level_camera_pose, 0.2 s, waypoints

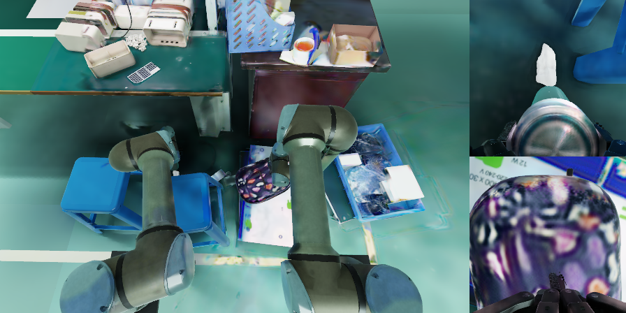R 204 1231 443, 1 100 -1, 30 -1 -96, 0. L -418 1346 591, -17 98 -4, -96 -18 -22, 76. Camera 1531, -1 91 41, 100 1 0
R551808361501600499530499404000 L395836398483598496404482478076

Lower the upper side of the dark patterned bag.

R522809365500600499529499404000 L395836398483598496404482478035
